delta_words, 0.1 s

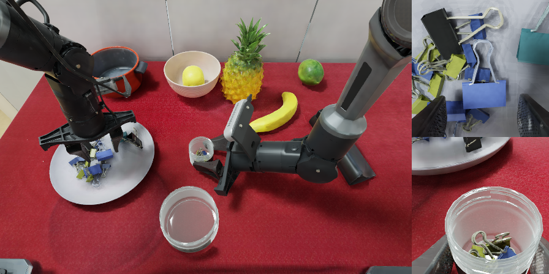R -9 433 268, -84 44 31, 35 1 94, 51. L -225 413 268, -10 99 -2, 88 10 47, 49. Camera 458, -1 81 59, 100 1 0

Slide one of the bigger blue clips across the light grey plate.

R right 0 tipaway 0 close 4 L down 11 near 2 tipnear 1 open 1
